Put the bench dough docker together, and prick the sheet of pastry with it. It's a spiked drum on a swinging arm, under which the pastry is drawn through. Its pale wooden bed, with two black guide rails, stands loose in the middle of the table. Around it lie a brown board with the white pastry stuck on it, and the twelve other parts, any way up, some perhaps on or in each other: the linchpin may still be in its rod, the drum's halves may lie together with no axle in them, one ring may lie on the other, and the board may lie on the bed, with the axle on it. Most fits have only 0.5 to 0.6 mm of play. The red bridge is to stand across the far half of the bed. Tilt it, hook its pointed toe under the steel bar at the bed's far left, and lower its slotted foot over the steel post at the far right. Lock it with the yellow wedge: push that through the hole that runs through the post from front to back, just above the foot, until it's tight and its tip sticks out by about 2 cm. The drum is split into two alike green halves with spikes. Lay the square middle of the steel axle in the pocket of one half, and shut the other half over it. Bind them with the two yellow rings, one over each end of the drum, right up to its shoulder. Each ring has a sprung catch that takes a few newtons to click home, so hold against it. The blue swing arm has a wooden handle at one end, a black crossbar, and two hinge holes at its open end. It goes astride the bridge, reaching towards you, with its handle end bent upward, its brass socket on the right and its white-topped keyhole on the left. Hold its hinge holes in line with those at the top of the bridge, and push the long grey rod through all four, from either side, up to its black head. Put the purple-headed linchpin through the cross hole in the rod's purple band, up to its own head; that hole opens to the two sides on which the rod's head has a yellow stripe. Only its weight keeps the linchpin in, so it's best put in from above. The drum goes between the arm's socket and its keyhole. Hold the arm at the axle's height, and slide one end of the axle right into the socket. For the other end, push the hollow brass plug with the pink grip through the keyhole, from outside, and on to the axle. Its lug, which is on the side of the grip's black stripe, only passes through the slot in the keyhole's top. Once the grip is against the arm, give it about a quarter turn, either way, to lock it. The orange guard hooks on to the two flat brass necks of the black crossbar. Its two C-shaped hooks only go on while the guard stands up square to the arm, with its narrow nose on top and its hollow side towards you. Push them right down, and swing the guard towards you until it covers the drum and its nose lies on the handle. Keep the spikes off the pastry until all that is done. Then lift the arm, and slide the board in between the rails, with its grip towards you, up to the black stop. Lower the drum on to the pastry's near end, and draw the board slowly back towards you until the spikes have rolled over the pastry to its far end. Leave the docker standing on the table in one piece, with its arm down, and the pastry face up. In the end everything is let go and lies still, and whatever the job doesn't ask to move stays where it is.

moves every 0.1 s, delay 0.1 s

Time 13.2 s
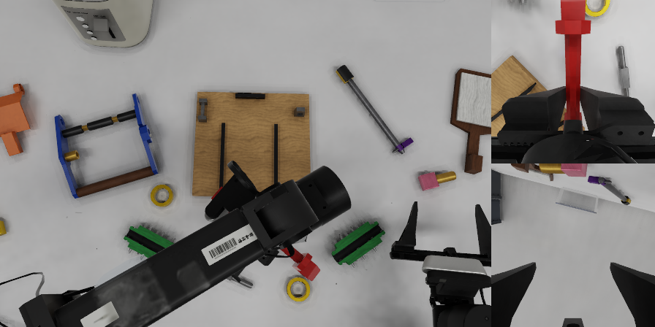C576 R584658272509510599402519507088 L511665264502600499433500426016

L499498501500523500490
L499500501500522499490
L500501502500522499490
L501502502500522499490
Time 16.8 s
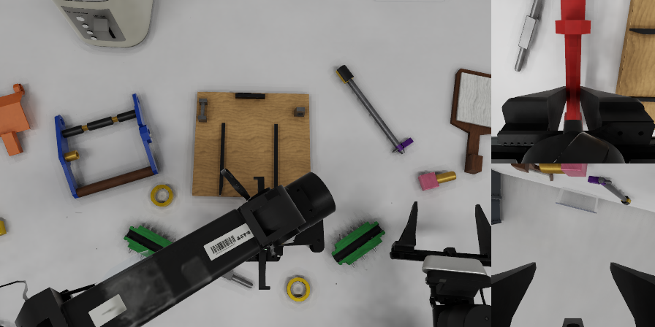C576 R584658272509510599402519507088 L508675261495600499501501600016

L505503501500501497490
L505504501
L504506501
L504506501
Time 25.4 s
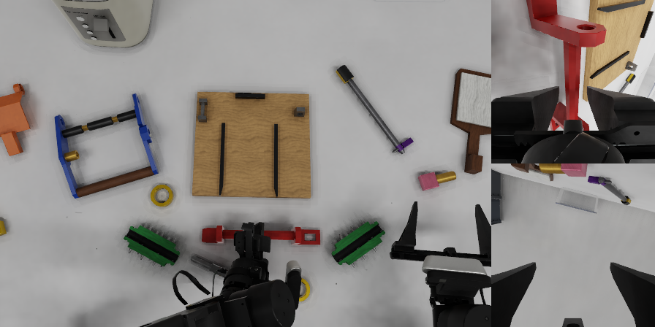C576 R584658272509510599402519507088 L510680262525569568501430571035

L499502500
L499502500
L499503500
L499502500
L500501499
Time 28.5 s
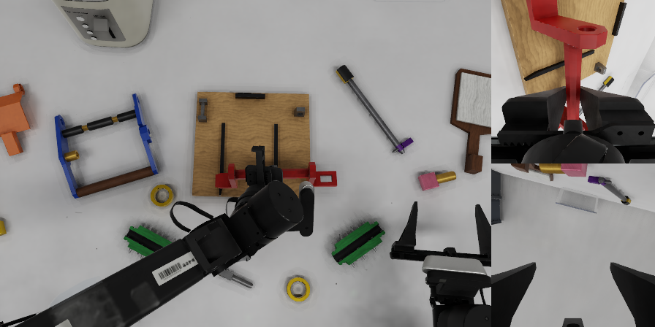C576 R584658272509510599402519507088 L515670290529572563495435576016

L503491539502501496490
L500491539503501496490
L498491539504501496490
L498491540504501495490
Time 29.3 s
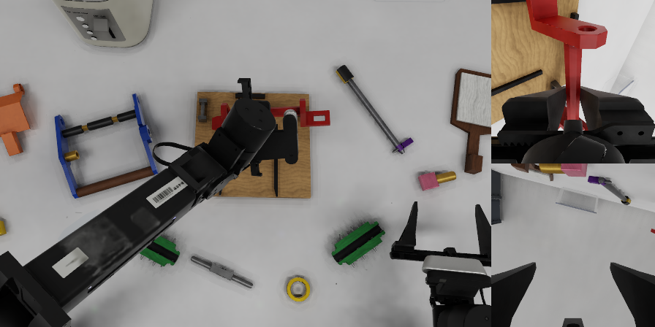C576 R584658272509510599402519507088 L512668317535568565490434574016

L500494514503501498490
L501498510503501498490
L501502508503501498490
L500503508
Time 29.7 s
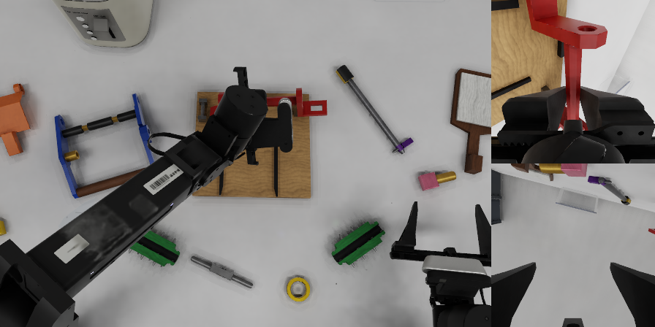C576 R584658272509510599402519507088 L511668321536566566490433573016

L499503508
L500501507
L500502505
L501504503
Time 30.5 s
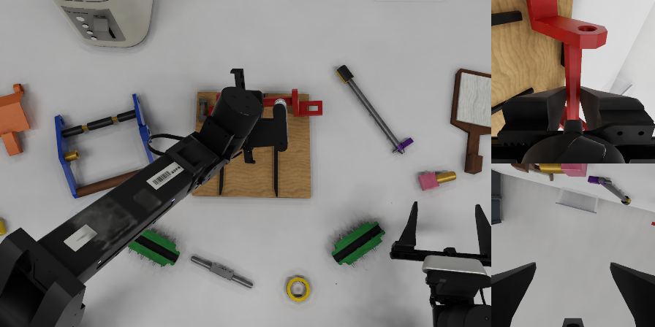C576 R584658272509510599402519507088 L510672323537566566490432573016

L502496503
L502496503
L501497503
L501498502
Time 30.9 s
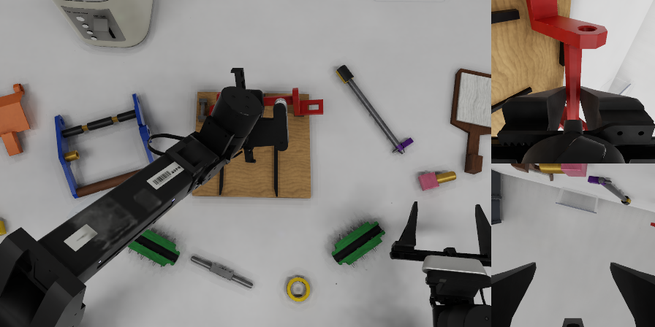C576 R584658272509510599402519507088 L510672323537565566490432572016

hold
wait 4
L499501500
L499501500
L498503500
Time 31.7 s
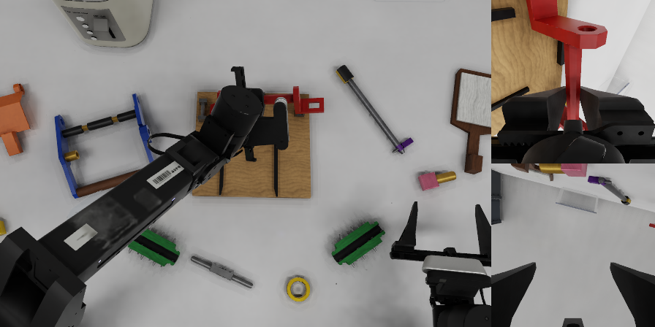C576 R584658272509510599402519507088 L511671324537564567489431572016

L498504500
L498503500
L498503500500500501490
L497503500
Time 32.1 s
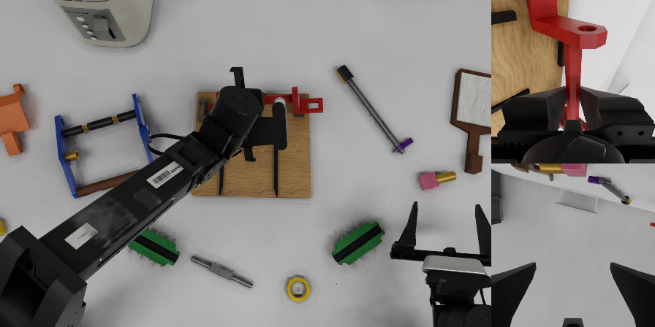C576 R584658272509510599402519507088 L510672324537564567489431572016

L495502500
L494502500
L495500500
L495499500
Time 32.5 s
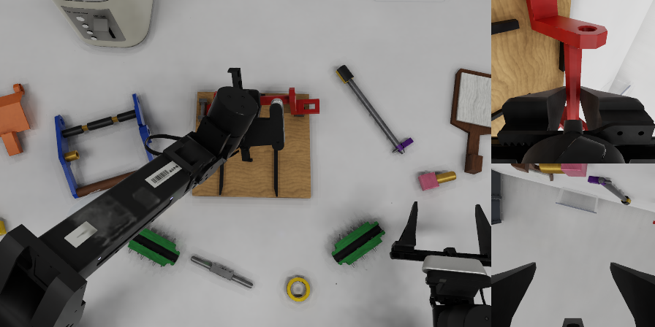C576 R584658272509510599402519507088 L509673324537564567490431572016

L494499499
L494499499
L494500500
L494500500
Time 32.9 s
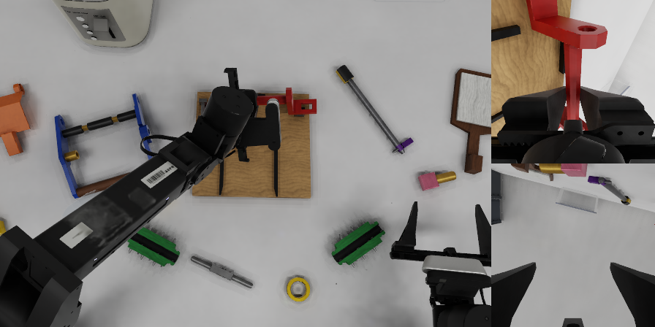C576 R584658272509510599402519507088 L508673324537564567490431572016

L493500500
L492501501500499502490
L491501501
L492501501
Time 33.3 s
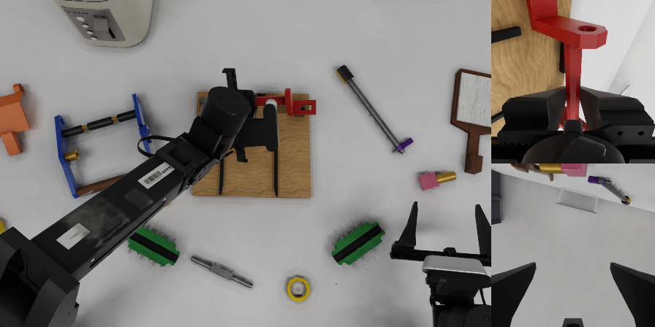C576 R584658272509510599402519507088 L507673324538564566491431572016

L494501500
L495500500
L494500501
L494501501
L494500501
L496500501
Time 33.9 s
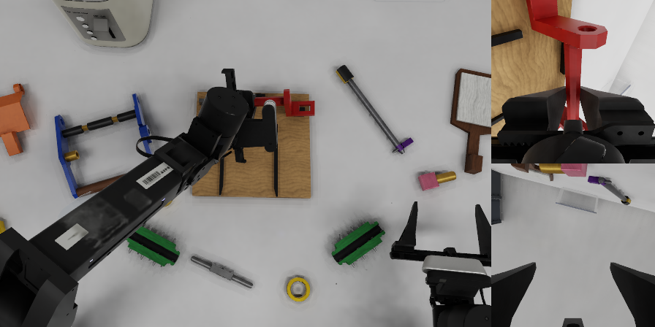C576 R584658272509510599402519507088 L506673324538565566491431572016

L498500500
hold
hold
hold
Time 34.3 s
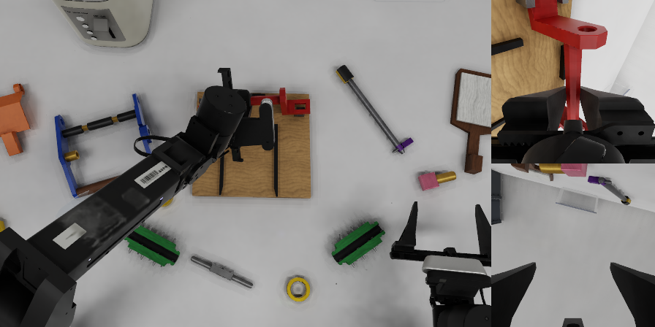C576 R584658272509510599402519507088 L505673324536565567491431572016

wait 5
L502500500
hold
hold
L502501500500501501490
L502502500500501502490
L502504500500501503490
L500505500500500504490
L498507500499500505490
L497507500499500506490
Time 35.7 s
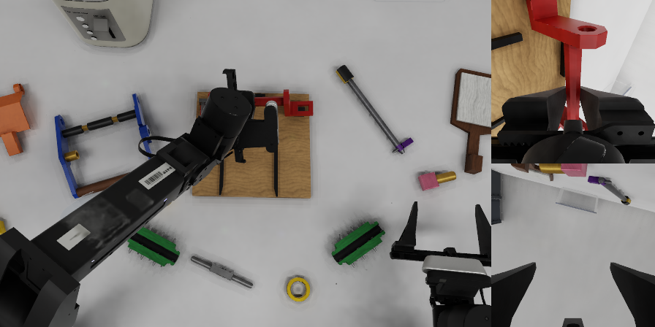C576 R584658272509510599402519507088 L506673324535565567493430571016

L497506500499499505490
L497506500500500504490
L497506500500500503490
L497506500
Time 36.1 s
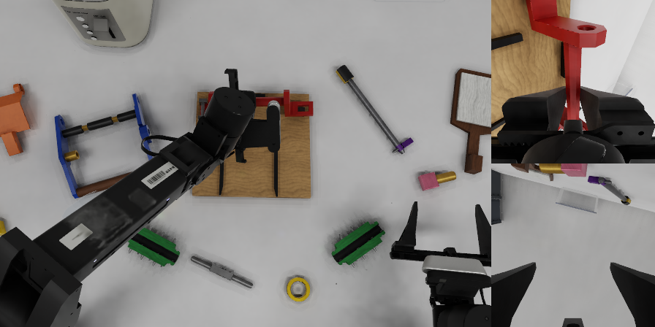C576 R584658272509510599402519507088 L506674324534566567494430572016

L497506500
L498506500
L498505500
L498505500
L497504500499501501490
L497502501499500500490
L497501501499500499490
L496500501499500498490
L497499501499500497490
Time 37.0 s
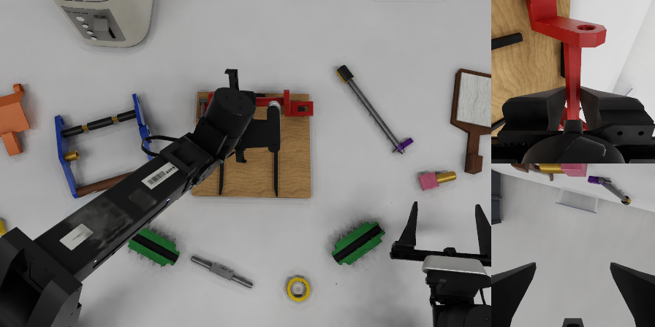C576 R584658272509510599402519507088 L506674324533566567494430571016

L497498501499499497490
L497497501499499497490
L497497502
L497498502
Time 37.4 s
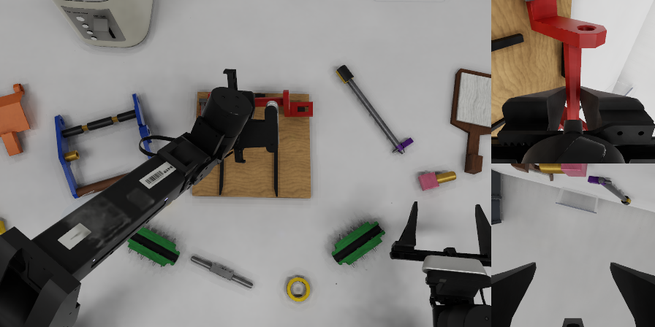C576 R584658272509510599402519507088 L506674324535566566494431572016

L497498502
L497497502
L497497502
L497498501
L498498500
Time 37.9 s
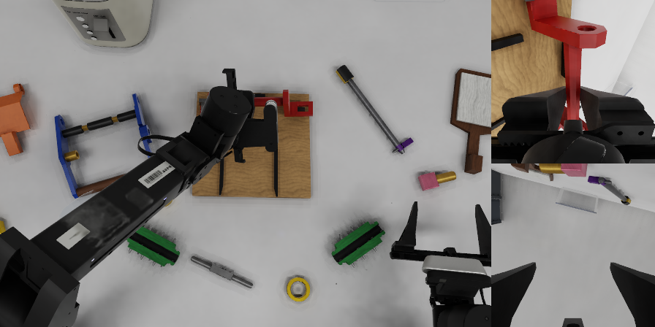C576 R584658272509510599402519507088 L506674324536566566493431572016

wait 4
L501499500
hold
L501500500
hold
hold
L501501500501500501490
L501503499501500503490
L501504499500500504490
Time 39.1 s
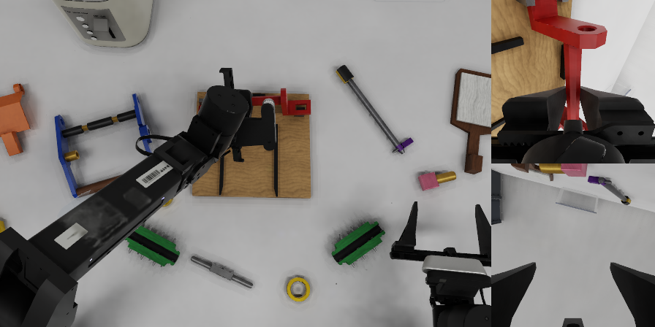C576 R584658272509510599402519507088 L505674324535566567492431572016

L501505500500500504490
L500505499500500505490
L500505499500500505490
L500505499500500504490
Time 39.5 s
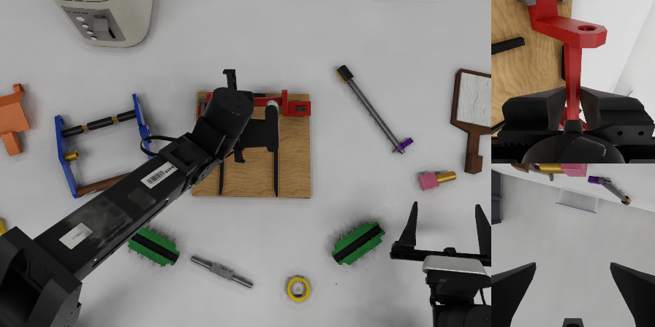C576 R584658272509510599402519507088 L505674324532567567494430572016

L500504500
L500503500
L500503500
L499503500
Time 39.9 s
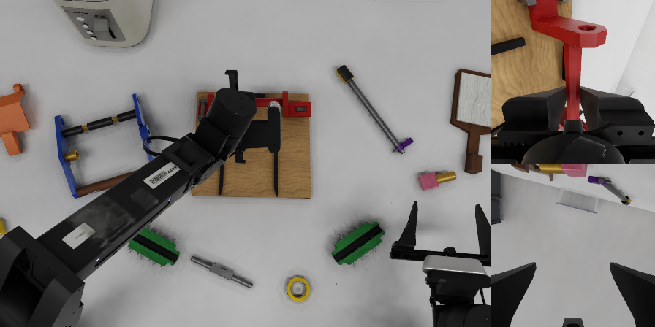C576 R584658272509510599402519507088 L506675324531567568495430571016

L499503500
L499502500
L499502500
hold
L500502500499500501490
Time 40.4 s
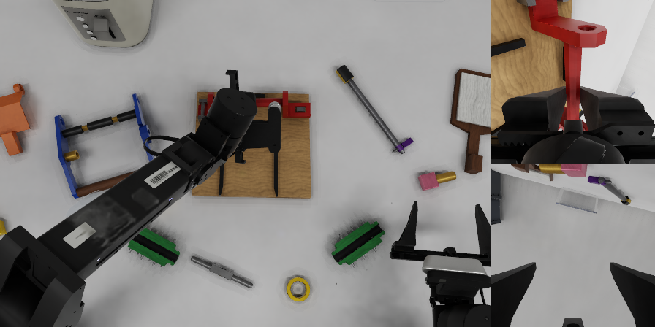C576 R584658272509510599402519507088 L506675324530567568496430571016

L500503499
L500503499499500502490
L500503499499500503490
L500503499
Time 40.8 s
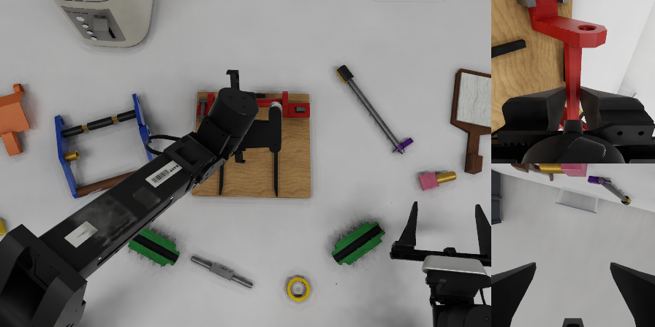C576 R584658272509510599402519507088 L505676324529568567497430572016

L500503499500500502490
L500503499500500502490
L500504499500500503490
L500504499499500503490
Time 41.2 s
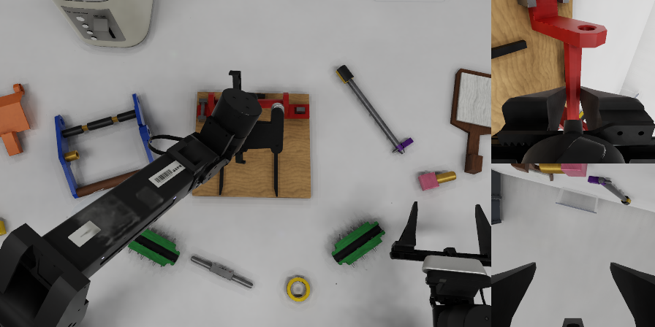C576 R584658272509510599402519507088 L506676324527569568499430571016

L500504499499500503490
L500505499499500503490
L500505499499500503490
L500504499
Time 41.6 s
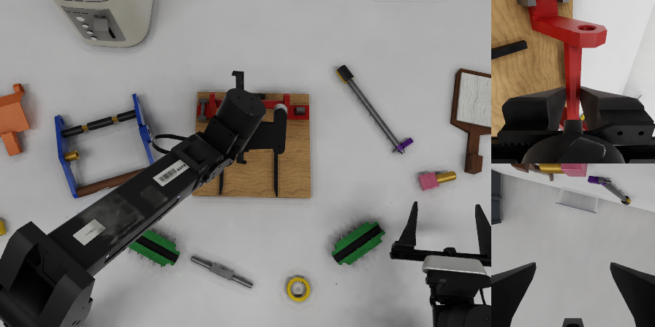C576 R584658272509510599402519507088 L506677324525569567501430572016

L499503499
L499502499
L499502499
L499502499
L499502499
L499502499
L499502499
L499502499
L499502499
L499502499
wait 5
L500501500500500500514
L500501500500500500512
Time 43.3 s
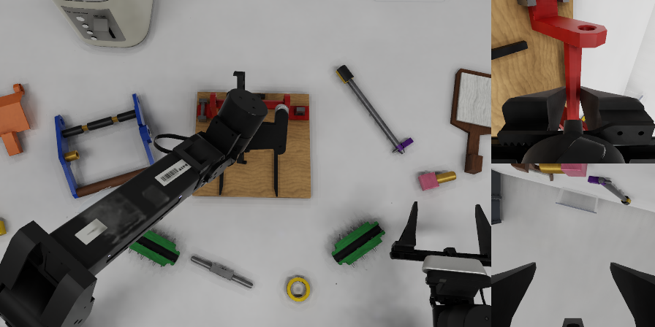C576 R584658272509510599402519507088 L506677324524570567502430572017

L500501500500500500509
L502497502
L503496502
L503496502
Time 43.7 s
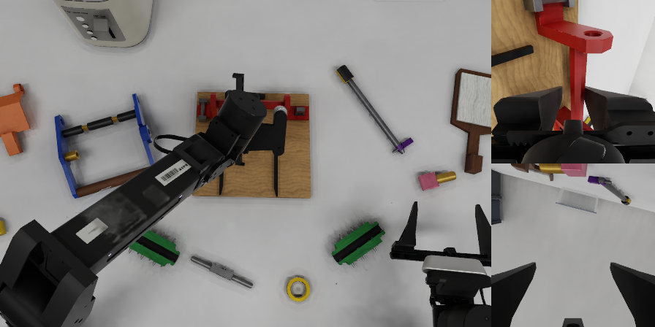C576 R584658272509510599402519507088 L505679323523571566502431573026

L502497501
L502497501
L501498500
hold
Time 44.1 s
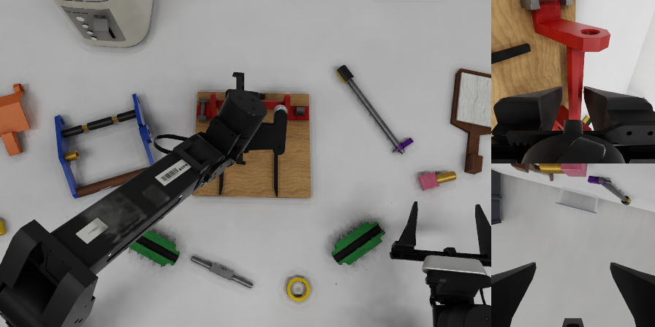C576 R584658272509510599402519507088 L505678324524570567502431572026

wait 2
L499495496
L498492492
L494484485
L491479480
L487468487498497501500
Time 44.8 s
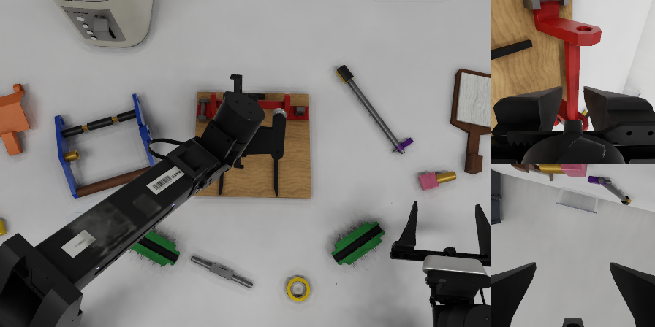C576 R584658272509510599402519507088 L504673320525570567502430571026

L485461494497495501500
L477459500496493500500
L471461503495492500500
L465480504493490500500
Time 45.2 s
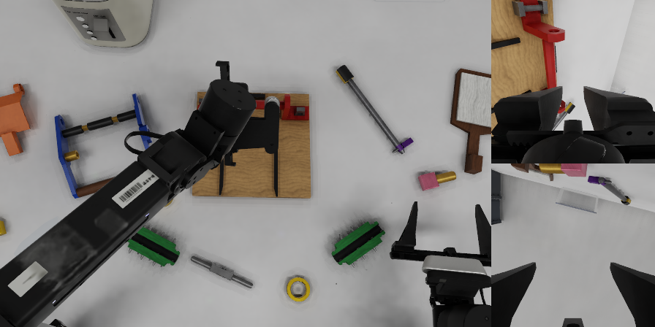C576 R584658272509510599402519507088 L499657319522570568498431573026

L462497504492488499500
L465506503492489500500
L466506504493489499500
L465506504494489498500
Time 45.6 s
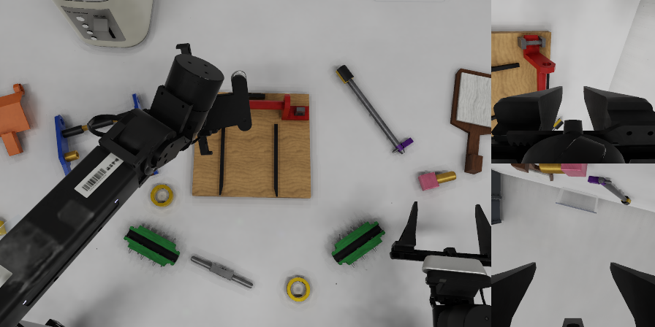C576 R584658272509510599402519507088 L486654322513576564487437577026

L461508504493487497500
L461509501493487497500
L461510499493487497500
L464509498493488497500
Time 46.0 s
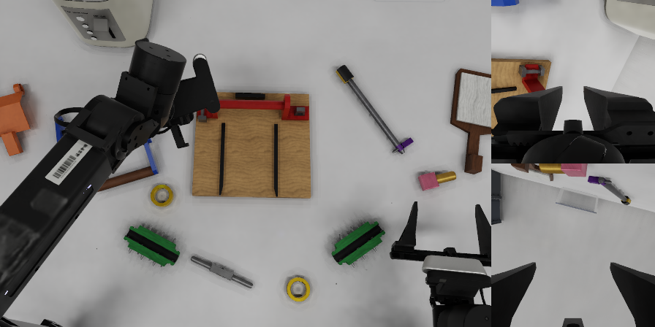C576 R584658272509510599402519507088 L472656324505580560472443578026

L464508497493487497500
L463508495493487497500
L465508495493487497500
L465508493493487497500
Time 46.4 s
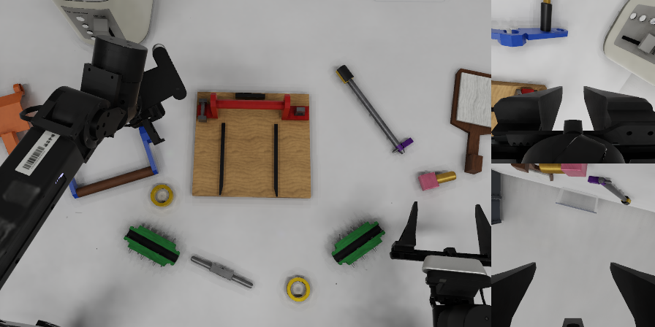C576 R584658272509510599402519507088 L458658324499584554458451576026

L464509492493486497500
L467508491494487497500
L467507489494487496500
L466507488494487496500
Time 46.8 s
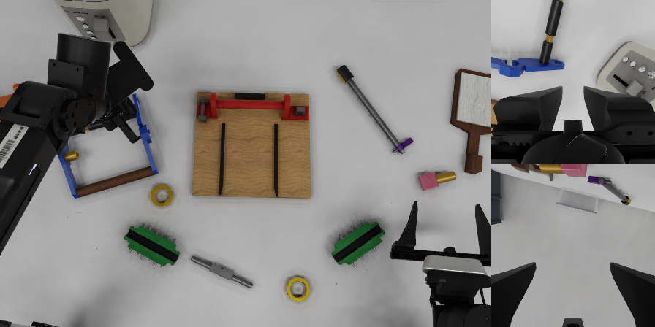C576 R584658272509510599402519507088 L444661323493588547443458571026

L469506489494488497500
L470507487494487496500
L468507484494486496500
L472506485494487497500
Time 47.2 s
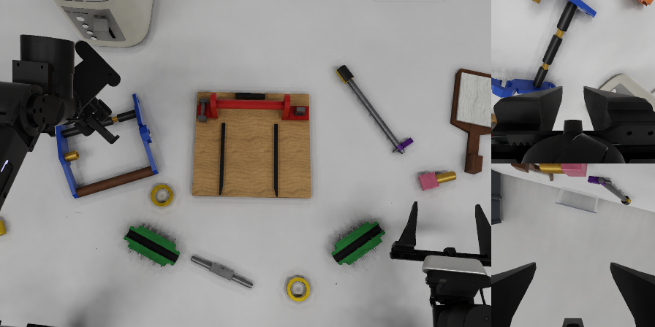C576 R584658272509510599402519507088 L432663320490591540430465562026

L473506484494487496500
L471506482494485495500
L474505483495487496500
L476505481495487496500
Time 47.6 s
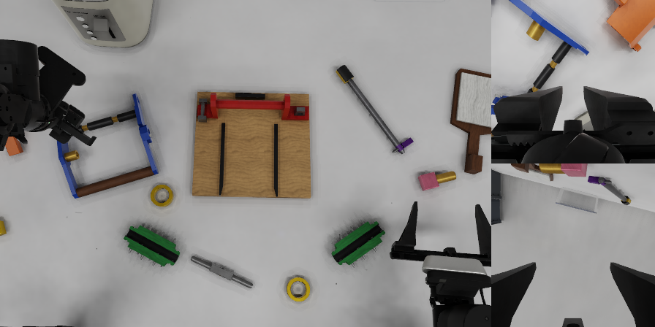C576 R584658272509510599402519507088 L420665315487594532419471551026

L474506479494486495500
L478505482495488497500
L479505480495487496500
L475504476494485495500
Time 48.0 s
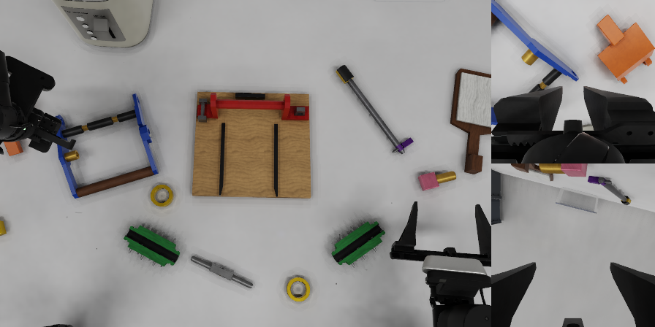C576 R584658272509510599402519507088 L411666310487596526410478538026

L480503480495488496500
L481504478495487496500
L480504474494485495500
L483503478495488496500
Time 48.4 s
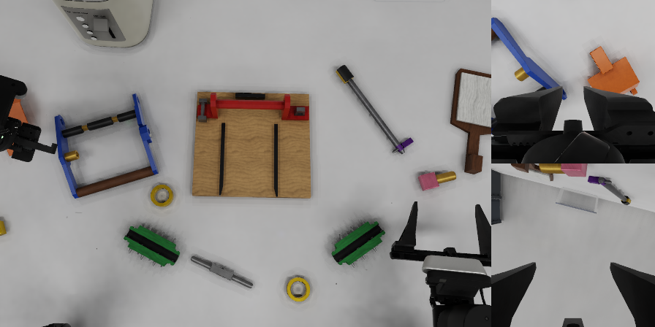C576 R584658272509510599402519507088 L403668303488598518404484523026

L483503476495487496500
L482504473494484495500
L487503478495488496500
L488502477495487496500
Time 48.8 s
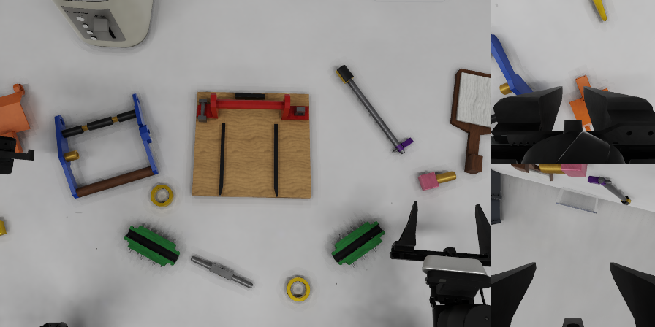C576 R584658272509510599402519507088 L394669296490599511401490505026

L486502472495485494500
L482503465494481493500
L485503466494481494500
L494502477496488495500
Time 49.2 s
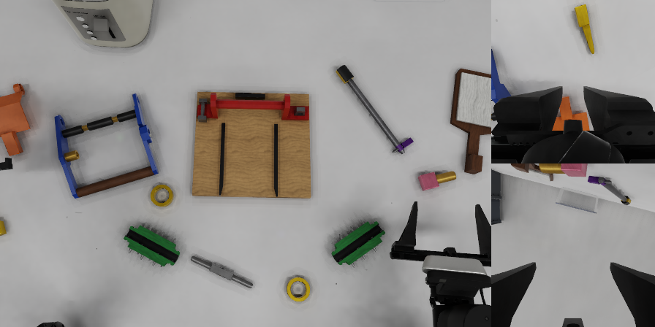C576 R584658272509510599402519507088 L387670286495600505401495485026

L496505482496490496500
L496508483497491496500
L496510482496491497500
L497508486497493497500
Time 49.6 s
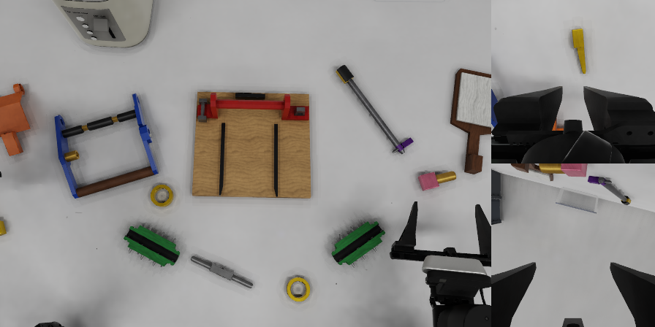C576 R584658272509510599402519507088 L384672280499600501404499472026

L498505490498495498500
L499505492498496498500
L500506493498497498500
L500507493499497498500
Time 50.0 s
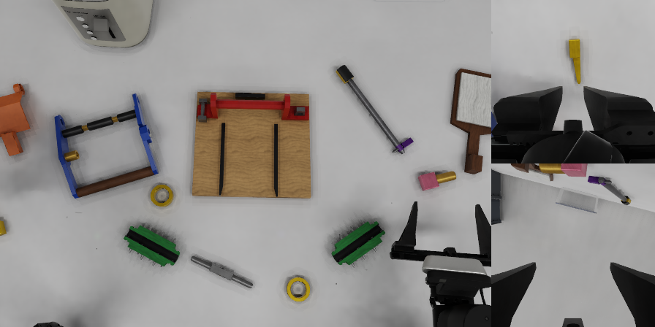C576 R584658272509510599402519507088 L383674277501600499406500466026

L500508493499497499500
L500507493498497499500
L500504494
L500502495
